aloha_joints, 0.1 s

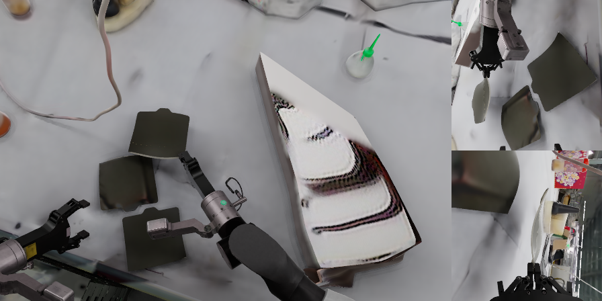R joints 6 21 -49 -97 -70 21 13, 462 30 71, 84 45 -31, 27 15 95, 2. L joints 51 64 -17 -119 20 -18 -22, 319 239 88, 53 -59 -61, -68 14 -72, 70. Camera 152 5 875, 37 -8 -92, -5 -100 7
[0.895, 1.114, -0.294, -2.070, 0.356, -0.319, -0.384, 0.99, 0.113, 0.362, -0.860, -1.695, -1.214, 0.362, 0.224, 0.02]

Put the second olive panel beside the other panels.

[0.904, 1.129, -0.340, -2.050, 0.229, -0.344, -0.451, 0.99, 0.258, 0.298, -0.877, -1.529, -1.163, 0.179, 0.205, 0.00]
